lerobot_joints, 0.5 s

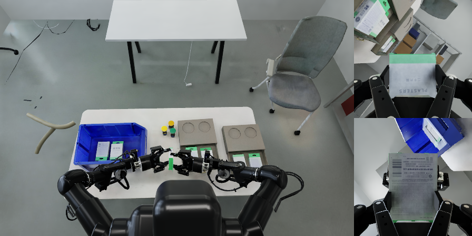R joints 69 -36 -18 95 10 28 24, 329 20 253, 22 97 -12, -61 4 -79, 66. L joints -64 39 16 -92 -15 -29 -19, 360 27 230, 33 -92 -19, 61 6 79, 72. Camera 1 8 1275, 49 -2 -87, -1 -100 1
{"right_j1.pos": 69.2, "right_j2.pos": -35.8, "right_j3.pos": -18.3, "right_j4.pos": 95.5, "right_j5.pos": 10.3, "right_j6.pos": 28.1, "right_j7.pos": 24.3, "right_grip.pos": 75, "left_j1.pos": -64.2, "left_j2.pos": 39.3, "left_j3.pos": 16.3, "left_j4.pos": -92.2, "left_j5.pos": -14.5, "left_j6.pos": -28.9, "left_j7.pos": -18.7, "left_grip.pos": 82}

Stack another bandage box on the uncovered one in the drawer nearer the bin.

{"right_j1.pos": 69.1, "right_j2.pos": -36.1, "right_j3.pos": -18.5, "right_j4.pos": 95.4, "right_j5.pos": 10.2, "right_j6.pos": 28.4, "right_j7.pos": 24.3, "right_grip.pos": 72, "left_j1.pos": -64.2, "left_j2.pos": 39.8, "left_j3.pos": 16.3, "left_j4.pos": -92.3, "left_j5.pos": -14.4, "left_j6.pos": -29.3, "left_j7.pos": -18.6, "left_grip.pos": 100}
